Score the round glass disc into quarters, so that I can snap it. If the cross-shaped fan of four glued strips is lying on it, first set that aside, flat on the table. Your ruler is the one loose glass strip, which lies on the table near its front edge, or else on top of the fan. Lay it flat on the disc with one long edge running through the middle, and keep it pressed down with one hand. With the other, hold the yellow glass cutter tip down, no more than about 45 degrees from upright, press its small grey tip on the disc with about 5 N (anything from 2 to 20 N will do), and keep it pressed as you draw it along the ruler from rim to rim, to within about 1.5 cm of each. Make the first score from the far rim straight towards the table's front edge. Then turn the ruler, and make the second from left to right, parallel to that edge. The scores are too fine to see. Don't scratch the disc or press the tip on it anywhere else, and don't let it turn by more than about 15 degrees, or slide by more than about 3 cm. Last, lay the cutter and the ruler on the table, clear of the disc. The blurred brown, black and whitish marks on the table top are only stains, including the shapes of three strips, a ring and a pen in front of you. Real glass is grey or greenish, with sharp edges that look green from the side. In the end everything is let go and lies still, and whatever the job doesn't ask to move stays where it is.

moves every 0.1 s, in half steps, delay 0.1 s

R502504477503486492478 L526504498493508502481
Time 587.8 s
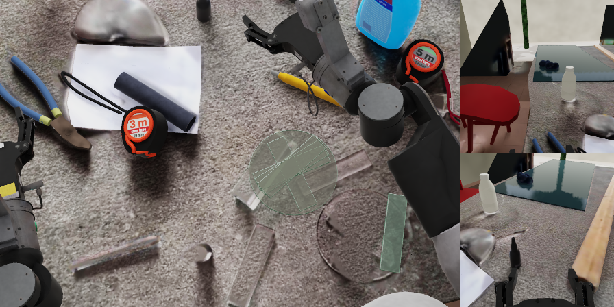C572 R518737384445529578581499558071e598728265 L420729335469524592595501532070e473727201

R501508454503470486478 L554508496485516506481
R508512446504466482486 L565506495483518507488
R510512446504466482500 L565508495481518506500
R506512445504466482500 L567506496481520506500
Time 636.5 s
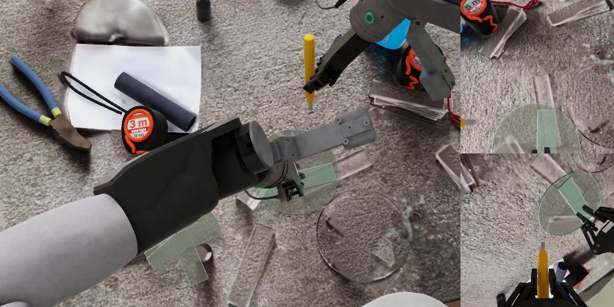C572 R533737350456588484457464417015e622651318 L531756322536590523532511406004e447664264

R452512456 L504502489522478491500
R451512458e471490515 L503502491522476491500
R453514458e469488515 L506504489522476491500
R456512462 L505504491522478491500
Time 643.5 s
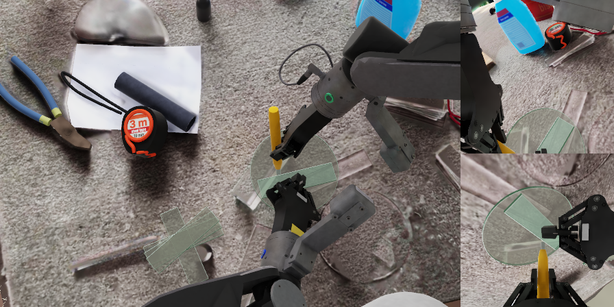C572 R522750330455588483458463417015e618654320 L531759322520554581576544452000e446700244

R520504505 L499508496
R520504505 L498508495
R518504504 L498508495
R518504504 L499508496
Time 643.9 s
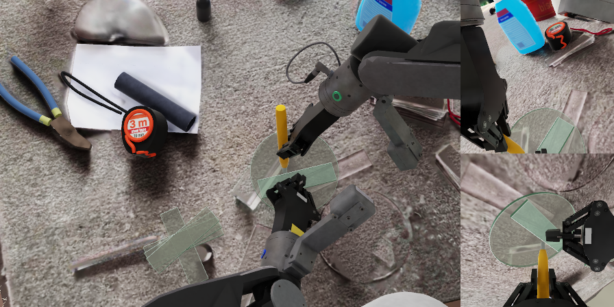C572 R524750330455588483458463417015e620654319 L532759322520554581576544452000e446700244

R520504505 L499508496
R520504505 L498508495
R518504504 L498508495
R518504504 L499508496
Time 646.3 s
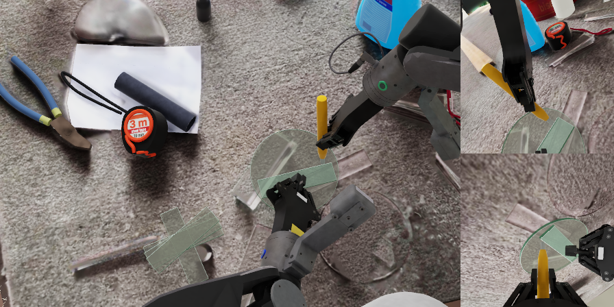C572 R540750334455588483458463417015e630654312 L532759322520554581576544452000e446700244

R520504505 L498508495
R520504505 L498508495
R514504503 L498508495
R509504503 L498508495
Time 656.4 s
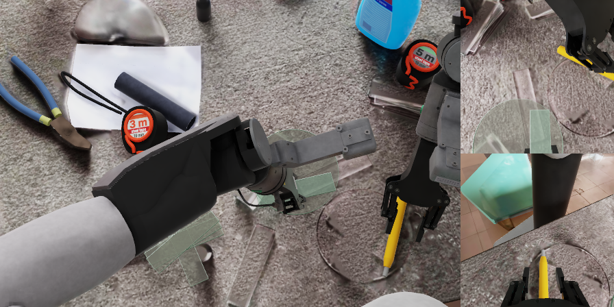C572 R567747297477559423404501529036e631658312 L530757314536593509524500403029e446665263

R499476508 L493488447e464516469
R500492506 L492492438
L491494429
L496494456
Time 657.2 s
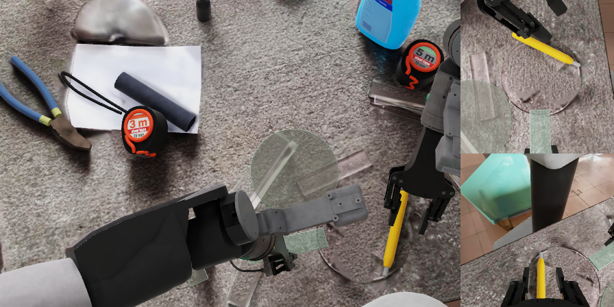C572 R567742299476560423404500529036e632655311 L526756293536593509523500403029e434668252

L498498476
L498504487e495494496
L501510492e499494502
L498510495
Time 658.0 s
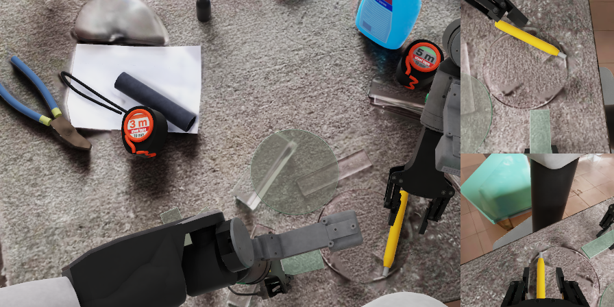C572 R567742299477560423404500529036e632655311 L525760286536593508523500403029e432669250

hold
L501498504
L501496504
L501496504
L501496504
L502496505
L502496505
L501496504
L501496504
L501496503
L501496503
L501496504
L501496504
L501496504500502500514
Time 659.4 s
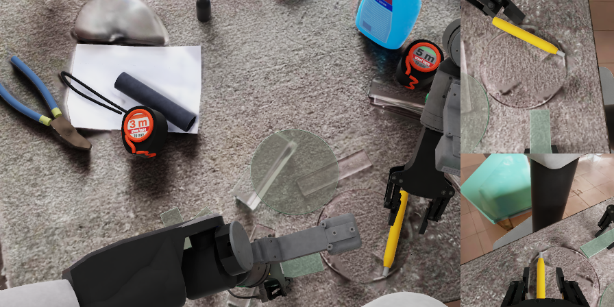C572 R567742299477560423404500529036e632655311 L525761286537593508523499403029e432670250

L501496504500502500513
L502498505503500499511
L503498503
hold
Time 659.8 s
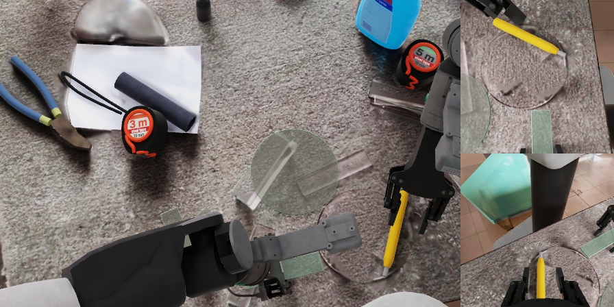C572 R567742299477560423404500529036e632655311 L525761286537593508523500403041e432669250

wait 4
L499468502
L500438500
L501424504
L501424504
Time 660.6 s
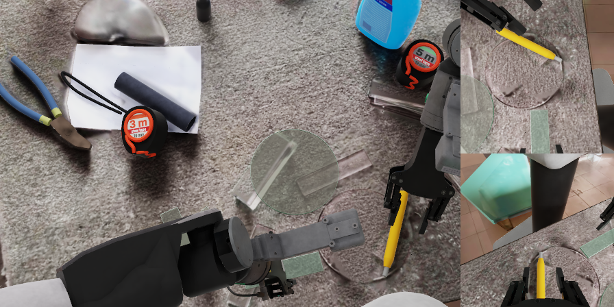C572 R567742299477560423404500529036e632655311 L525753286537593508523499403041e431666249

L501454504
L501482504
hold
hold
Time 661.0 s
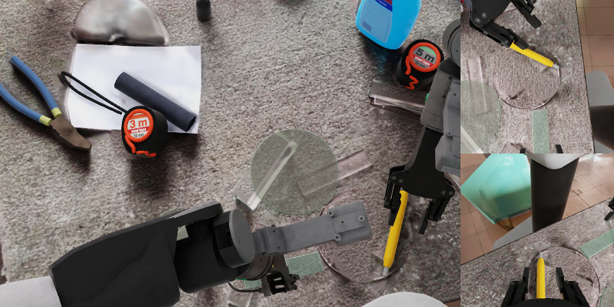C572 R567742299477560423404500529036e632655311 L525746286537592509523500403041e430663248

hold
hold
hold
hold
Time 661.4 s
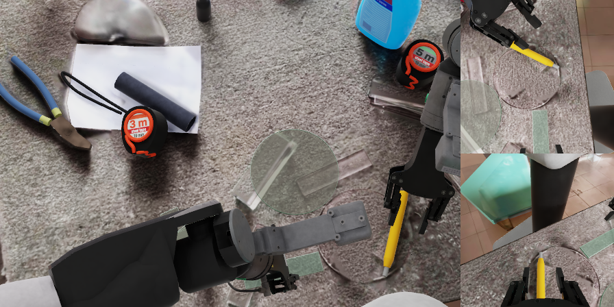C572 R567742299477560423404500529036e632655311 L525746286537592509523500403041e430663248

hold
hold
hold
hold
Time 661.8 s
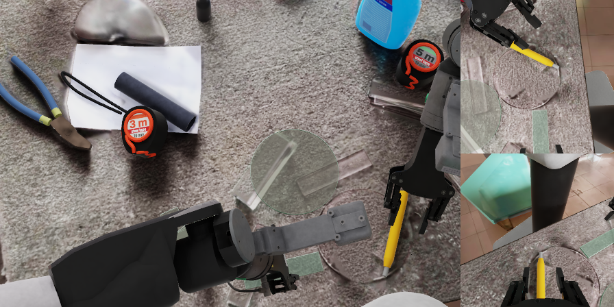C572 R567742299477560423404500529036e632655311 L525746286537592509523500403041e430663248

hold
hold
hold
hold
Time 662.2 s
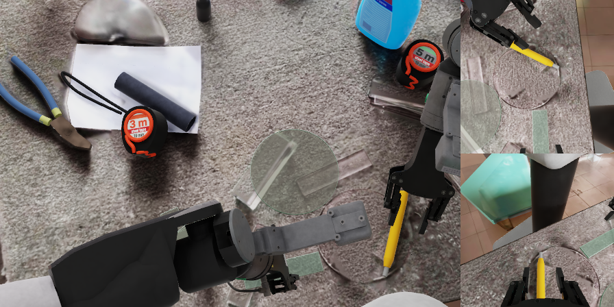C572 R567742299477560423404500529036e632655311 L525746286537592509523500403041e430663248

done
